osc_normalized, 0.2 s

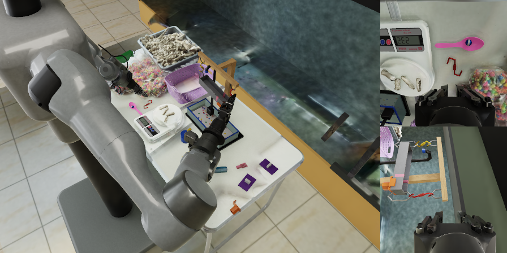R 497 -220 377, 88 48 6, -2 -9 100, 33. L 353 268 82, 51 0 -86, -7 100 -4, 18. Camera -15 -706 1059, 35 53 -77, 83 -55 0

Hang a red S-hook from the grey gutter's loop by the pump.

[0.000, 0.000, 0.000, 0.000, 0.000, 0.000, 0.27, -0.021, 0.024, -0.020, 0.038, 0.007, 0.001, 0.59]
